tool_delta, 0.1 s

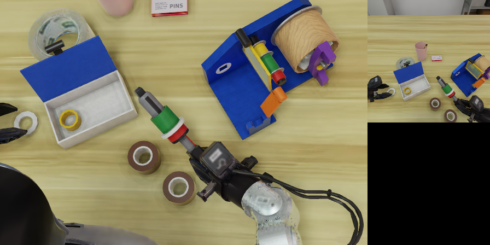R -94 820 207, -65 48 59, -70 -6 -71, 20. L -412 826 284, 64 71 30, -49 8 87, 45. Camera 877, -14 94 31, 99 14 0

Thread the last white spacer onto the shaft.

R500500500500500500480 L512508495495502503501
